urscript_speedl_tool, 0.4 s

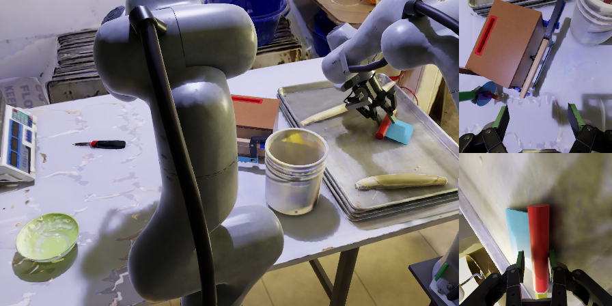R 500 911 1248, 53 80 -28, -70 60 38, 38. L -115 731 1066, 42 87 25, 24 15 -96, 87. Camera 966, -1 64 77, 100 1 0

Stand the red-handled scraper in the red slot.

speedl(in_tool([0.000, 0.000, 0.002, -0.01, -0.01, 0.00]), a=5) # right
rq_move(255) # right
speedl(in_tool([-0.033, 0.004, -0.047, 0.07, 0.30, -0.24]), a=5) # left
rq_move(0) # left
